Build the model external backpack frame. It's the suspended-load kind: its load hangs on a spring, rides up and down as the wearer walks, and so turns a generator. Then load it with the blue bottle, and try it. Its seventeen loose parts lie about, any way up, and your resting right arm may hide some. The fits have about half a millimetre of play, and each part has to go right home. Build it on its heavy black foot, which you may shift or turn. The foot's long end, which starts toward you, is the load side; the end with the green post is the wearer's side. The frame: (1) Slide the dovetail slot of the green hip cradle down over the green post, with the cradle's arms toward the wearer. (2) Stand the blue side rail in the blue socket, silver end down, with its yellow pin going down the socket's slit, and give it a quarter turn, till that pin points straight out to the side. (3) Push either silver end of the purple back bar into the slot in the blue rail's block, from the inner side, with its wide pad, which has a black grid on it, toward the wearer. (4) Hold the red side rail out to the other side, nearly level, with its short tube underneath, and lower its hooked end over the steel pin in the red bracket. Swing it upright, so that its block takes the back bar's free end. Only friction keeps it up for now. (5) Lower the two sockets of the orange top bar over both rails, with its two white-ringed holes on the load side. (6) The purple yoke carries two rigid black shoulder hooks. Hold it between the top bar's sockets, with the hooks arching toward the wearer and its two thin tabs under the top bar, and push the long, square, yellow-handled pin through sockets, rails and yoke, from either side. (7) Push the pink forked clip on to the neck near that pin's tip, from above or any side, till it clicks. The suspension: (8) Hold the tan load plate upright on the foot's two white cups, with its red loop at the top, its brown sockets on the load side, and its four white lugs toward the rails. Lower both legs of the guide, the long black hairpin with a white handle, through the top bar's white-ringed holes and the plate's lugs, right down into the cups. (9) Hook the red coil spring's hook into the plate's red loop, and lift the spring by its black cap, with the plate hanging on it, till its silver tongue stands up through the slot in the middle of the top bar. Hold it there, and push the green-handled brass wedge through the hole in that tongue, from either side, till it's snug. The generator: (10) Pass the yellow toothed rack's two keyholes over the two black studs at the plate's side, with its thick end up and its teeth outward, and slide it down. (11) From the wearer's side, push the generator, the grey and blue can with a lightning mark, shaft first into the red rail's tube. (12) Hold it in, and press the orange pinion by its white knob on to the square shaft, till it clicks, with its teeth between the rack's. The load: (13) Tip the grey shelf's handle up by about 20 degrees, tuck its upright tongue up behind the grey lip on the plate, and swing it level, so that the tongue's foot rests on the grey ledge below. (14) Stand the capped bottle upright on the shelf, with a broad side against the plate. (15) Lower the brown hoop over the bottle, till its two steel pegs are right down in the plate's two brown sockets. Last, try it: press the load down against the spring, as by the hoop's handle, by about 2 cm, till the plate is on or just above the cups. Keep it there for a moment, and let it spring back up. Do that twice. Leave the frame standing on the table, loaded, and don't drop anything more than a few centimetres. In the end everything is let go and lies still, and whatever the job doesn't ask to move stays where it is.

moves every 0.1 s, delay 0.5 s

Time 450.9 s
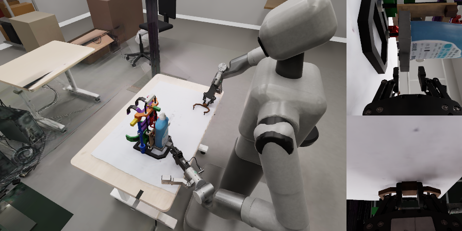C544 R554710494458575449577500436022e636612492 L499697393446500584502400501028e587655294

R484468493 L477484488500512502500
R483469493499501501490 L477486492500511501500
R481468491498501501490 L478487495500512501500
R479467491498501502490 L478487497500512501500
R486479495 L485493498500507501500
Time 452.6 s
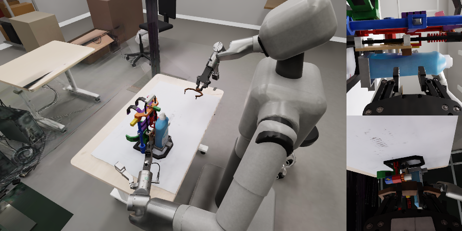C544 R537668481455572447573494432022e639599493 L474678385508496600502400496028e534648289

R493478490500501501490
R492473486499503500490 Le494493497
R490466482498503501490 Le493492496
R494478489 L501502499
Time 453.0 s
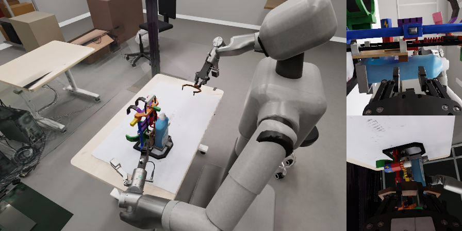C544 R534658476454570446570492429022e640597493 L472676386512496599503400495028e527644291

R495478488500503501490
R494474484499505500490
R494468479499504500490
R495479487 Le494494498
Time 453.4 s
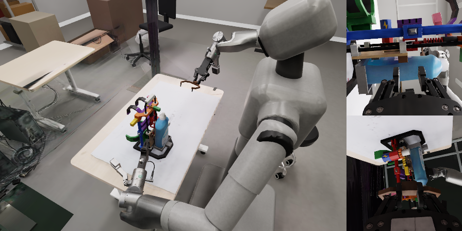C544 R531649470452569446568490427022e640596493 L471676386512495599503400495028e526643290

R495479486500503501490 Le494493498
R494475481499505500490 L501502500
R495469476500505500490 L501500500
R495479484500503500490
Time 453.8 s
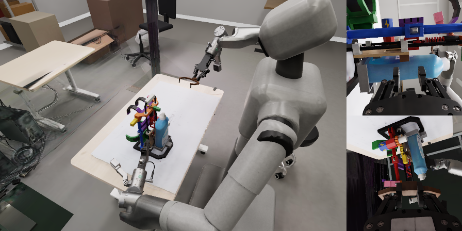C544 R530639464450569447563487424022e641595493 L471677386512496599503400496028e525642289

R495480483500504500490
R493477478500507499490
R493472472500507500490 Le495494499
R494480481500504501490e485503505 Le494493498
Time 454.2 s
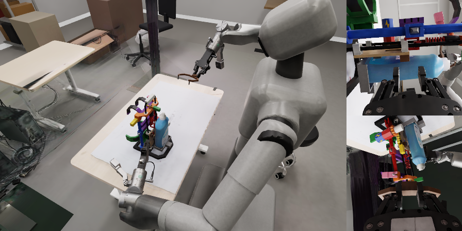C544 R528631457448569450558485420022e640596493 L471677386512496599503400496028e524640289

R493483482501505500490
R491482477501510498490
R491478472503511497490
R488481467503513496490e460476507
